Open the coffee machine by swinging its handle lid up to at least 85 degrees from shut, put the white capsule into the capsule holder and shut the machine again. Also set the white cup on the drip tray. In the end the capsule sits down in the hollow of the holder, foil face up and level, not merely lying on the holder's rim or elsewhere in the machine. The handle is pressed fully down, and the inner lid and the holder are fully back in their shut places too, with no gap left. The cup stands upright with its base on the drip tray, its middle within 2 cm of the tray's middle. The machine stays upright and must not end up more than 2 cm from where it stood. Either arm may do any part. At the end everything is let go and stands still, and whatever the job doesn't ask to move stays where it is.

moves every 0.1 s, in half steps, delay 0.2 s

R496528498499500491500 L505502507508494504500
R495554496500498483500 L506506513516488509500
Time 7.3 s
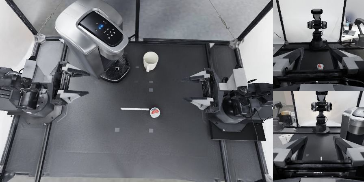C570 R539638302400496500500498600059 L458635306600493499499500400059

R492578496500498476500 L510504515517486510500
R491586494499498474500 L513498515514484510500
R491586494499498474500 L513492515511484509500
R491586491498498472500 L513488518510484508495
R491586491499498474500 L511490519512484506495
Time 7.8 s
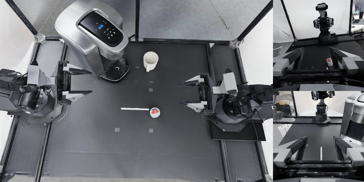C570 R538651302400510500499497600059 L459638309600501508508517402059

R493584493497498475500 L512488521515482507500
R493584493497498475500 L513490518516482509500
R491582494499498474500 L513488518516482509500
R493580493499498474500 L511488516517484507500
R494582492497498475500 L513490518520484508500
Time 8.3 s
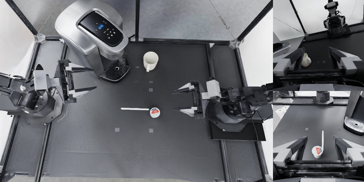C570 R536670301405530498498498600059 L461640313597508521518532407055

R493582490497498475500 L513490518520484508500
R494576492498498477500 L513488518519484506500
R495566493498500480500 L514488520523482508494
R491558494499500484500 L518490522527478510494
R491534494499500491500 L517488525531476513494
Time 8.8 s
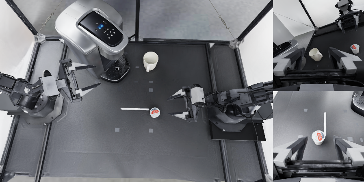C570 R535688299413549497496499600059 L464642317593512535525549416054

R489508495 L519488523531476513500
R490492497 L516490526531476513500
R492490499 L517488525531476513500
R489488498 L517488525531476513500
R494492499 L517486525530476511500
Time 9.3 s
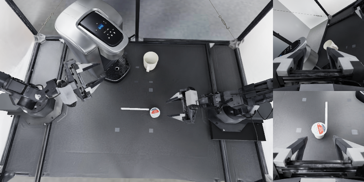C570 R535695299417555497496500600059 L467644323583514554530571436048

R496496498 L517486525530476511495
L516486523530478511495
L513482515522486504500
L510480515518488502500
L509482513516488501500
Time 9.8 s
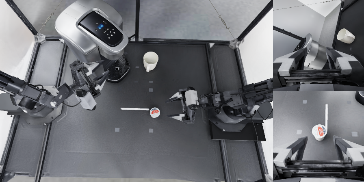C570 R534694299416554497496500600059 L470646328570510570527587460044

L510482518518486502500
L508480514514488500500
L509480516514490500500
L509482516516490501500
L506480513512492499500
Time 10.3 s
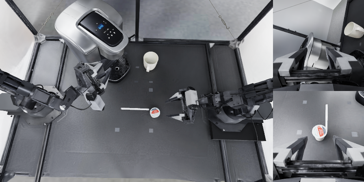C570 R534694299416554497496500600059 L472647330563505577524593474044

L505478507505496497500
L502476503503498493500
L502478503500500493500
L501478502500500493500
L501478502500500493500
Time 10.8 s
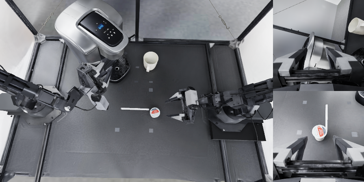C570 R534694299416554497496500600059 L473647332560503580522595480044

L500482503500500493500
L500486503
L498490504
L500494500
hold
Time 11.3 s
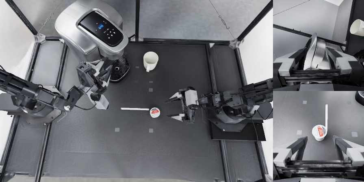C570 R534694299416554497496500600059 L473645332560501580525595480044

hold
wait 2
R487518499 L509500509502492506500
R469532497 L518500519505484514500
R455548495 L529506531509474523495
R451552496500498503500 L532508536508470526495
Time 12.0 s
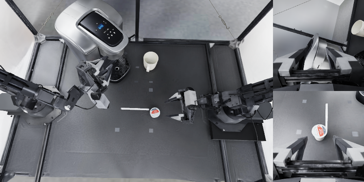C570 R533696299416554497496500600059 L474644333558501581525595481044

R463538496 L525508529505478518500
R473528500 L523508530503482515500
R478520501 L524508534503484515500
R480516502 L524508537505484514500
R485512503 L519506531504488512500
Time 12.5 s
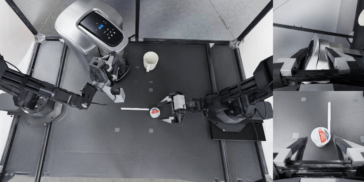C570 R524705298416554496494499600059 L480644339544503590514598489039

R487508502 L514506524503492508492
R490506502 L511506519501496504492
R491504501 L508506519
R492504503 L510504518
R492504503 L509504516
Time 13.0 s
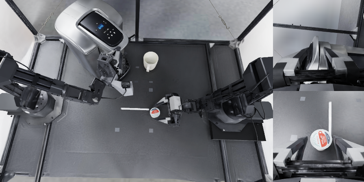C570 R521708297416554496494499600059 L483645345537504593510599492032

R492504503 L509502516
R495504503 L508502514
R498500504 L506504508501502504487
R498498504 L505504504501502504487
R500496503 L503504500502502503492
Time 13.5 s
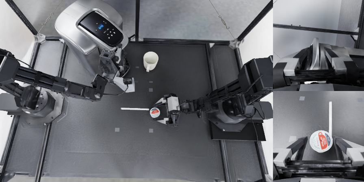C570 R520710297416554496494499600059 L485645349537504593510599492030

hold
R502498503
R500496503 L500504500
L500504503
L500504503
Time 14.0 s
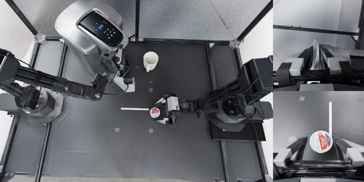C570 R519710297416554496495499600059 L485645349537504593510599492020

hold
hold
hold
L500504497
R503500500500500500482
R503500500500500500482
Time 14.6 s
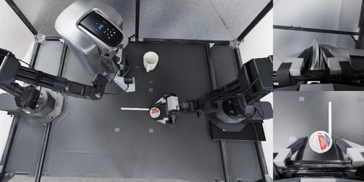C570 R519710298416553496495500600059 L485645349537504593509599492020

R502498499500500500490
R503500500499500498493
R502500499500500500493
R503504500500500497493
hold
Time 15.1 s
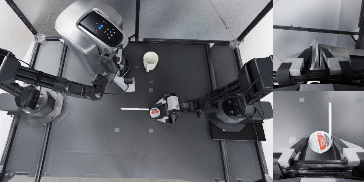C570 R519709298415553496495500600049 L485645349537504593509599493020

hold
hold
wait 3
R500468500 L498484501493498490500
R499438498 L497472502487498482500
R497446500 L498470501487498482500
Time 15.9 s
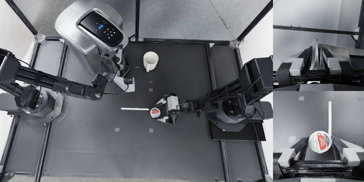C570 R520709298416554496495500600049 L485646349537504593509599492020

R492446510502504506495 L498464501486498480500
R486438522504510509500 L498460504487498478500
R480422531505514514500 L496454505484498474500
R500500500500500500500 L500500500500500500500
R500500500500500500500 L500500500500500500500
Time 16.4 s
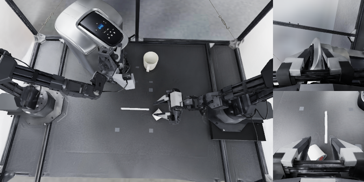C570 R520696300414552500498498600042 L484643349536509593517597484020

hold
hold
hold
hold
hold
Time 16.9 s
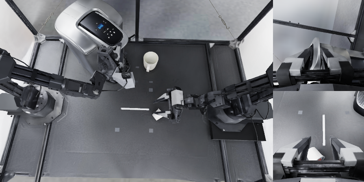C570 R519694301414551501499498600042 L484643349536509593518597484020

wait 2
R503500500489506498500 L500496500
R506496501479512495500 L498496501
R507494503471518493508 L498496501
R505490504467522494508
R504490502465524495509
R504488502465526495505
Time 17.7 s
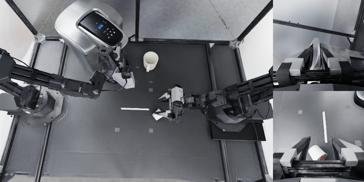C570 R521695301416554500507510599047 L484643349536509593518597483020

R501486502463526496507
R502484499463524496505
R502486499465524495500
R502488499467524494500
R503488500464524494500
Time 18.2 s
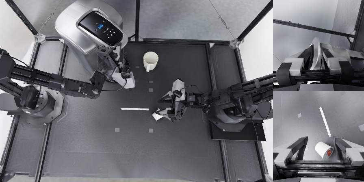C570 R523694301419559501527535590057 L484643349536509593518597483020

R500484500465524495500
R501488502467524494500
R501488502468526493500
R501488502468526493500
R500488503467528494500
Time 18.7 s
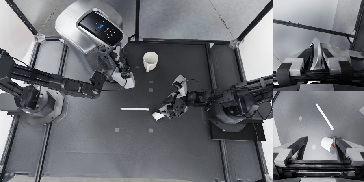C570 R526693301423564500546554570058 L484643349536509593518597483020

R500490503468528493500
R500490503467528491500
R500488503467530491500
R498488501469530490500
R498488501473528490500
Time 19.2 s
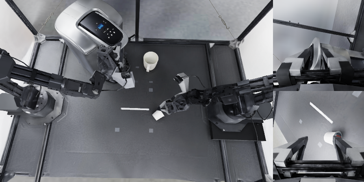C570 R528693301428569498562565543058 L484643349536509593518597483020

R500490503478524489500
R500492503479522491500
R501494502476524490500
R500494503473528490500
R500492503472528488500
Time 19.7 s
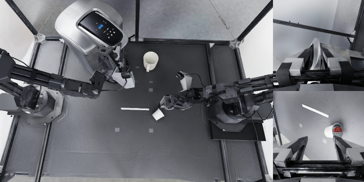C570 R530693301435576497575565512058 L484643349536509593518597483020

R500494503472530488500
R502496503472530488500
R501496502474530487500
R500496503474530487500
R501500504472530485500
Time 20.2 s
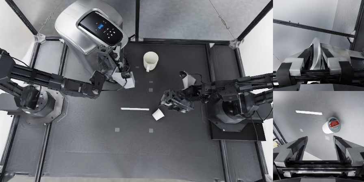C570 R531693301442581494580556481058 L484643349536509593518597483020

R502504503473530482500
R502504503473530482500
R503506500473530482500
R504506502475530481500
R504506502475530481500
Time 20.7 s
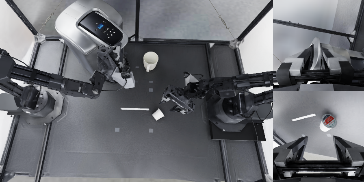C570 R533694301450586490578540452058 L484643349536509593518597483020

R502504503476530483500
R502506503475532481500
R501506502476532480500
R503506500476530480500
R503506500479526481500
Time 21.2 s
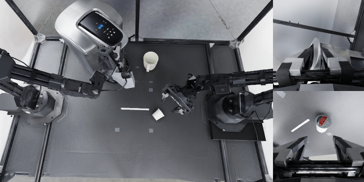C570 R535695302459590484568519429058 L484643349536509593518597483020

R501504502480524482500
R500502503488516489500
R497500502494508495500
R496500501
hold
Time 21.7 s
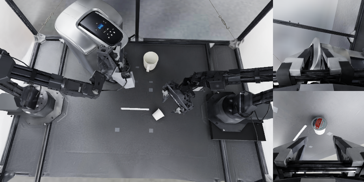C570 R536696302466591479557502418058 L484643349536509593518597483020

R496498501
R494498502
hold
hold
hold
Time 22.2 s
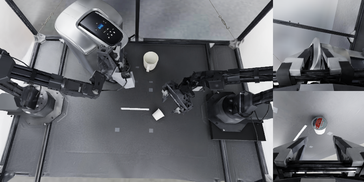C570 R536696302466592478556501417058 L484643349536509593518597483020

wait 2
R493522497500496500500
R489548495500494500500
R484560494501492502500
R488560489500492500500
R495556486500494497500
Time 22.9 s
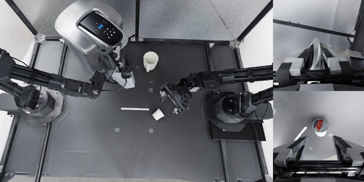C570 R533701302466591477557501418058 L484643349536509593518597483020

R499548484
R501540484
R502532486
R504524488
R506520488
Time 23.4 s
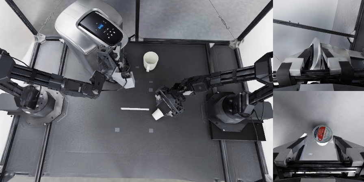C570 R530710301467591477558501419058 L484643349536509593518597483020

R506520488
R506520488
R505520489
R505518489
R508512490
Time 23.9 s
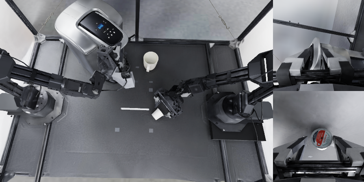C570 R529714300467591477558501419058 L484643349536509593518597483020

R509506491
R510504493
R509504491
R508504494
R508504494
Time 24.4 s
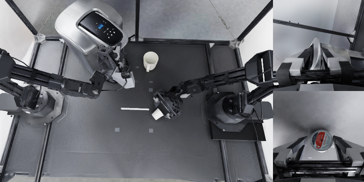C570 R529715299467591477558501419058 L484643349536509593518597483020

R509504496
R505502497
hold
R500498500500498500484
R498498501500500500484
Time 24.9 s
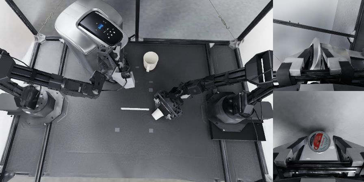C570 R530716299468592477560501420058 L484643349536509593518597483020

R500500500500500500490
R498498501500500500493
R498498501500500500493
R500500503500500500493
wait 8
R497472502506496508490 L501486502499500496500
R495446503510490518490 L501470502498500490500
R497436502517480517490 L496456505491498480500
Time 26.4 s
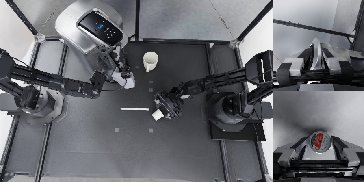C570 R530715299468592477560501420049 L484643349536509593518597483020

R501440502522474514490 L493446507486498473500
R501446502528470512490 L486442512481498467500
R495444506529470514490 L482440515480496465500
R493446507531470513490 L478440518479496463500
R488442511532470514490 L475442520479496463500
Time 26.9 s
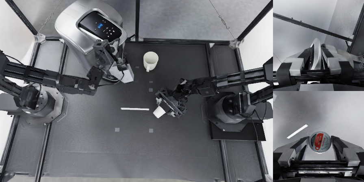C570 R530704300462591484571518433049 L483636350536513592532591475020

R485442513534472513490 L473444524478496462500
R482440513534472513490 L468446525476494463500
R480442514536474514490 L463450531476494463500
R482440515536474514490 L461452532478494462500
R480442517538476512490 L459456536478494462500
